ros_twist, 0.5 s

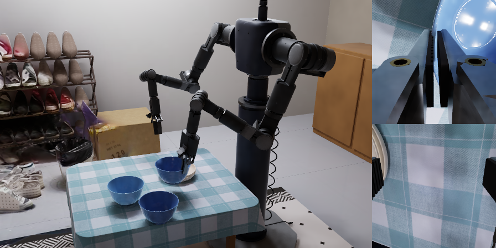R 437 -290 142, 1 37 -93, 0 -93 -37, 73. L 456 176 146, 8 -23 -97, 34 -91 25, 3. Camera 997 1671 944, -33 -88 -34, -94 35 0

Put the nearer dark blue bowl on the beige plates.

right_twist: {linear: {x: 0.000, y: 0.000, z: 0.000}, angular: {x: 0.00, y: 0.00, z: 0.00}}
right_gripper: {position: 0.075}
left_twist: {linear: {x: -0.111, y: -0.205, z: 0.018}, angular: {x: 0.00, y: 0.00, z: 0.00}}
left_gripper: {position: 0.000}
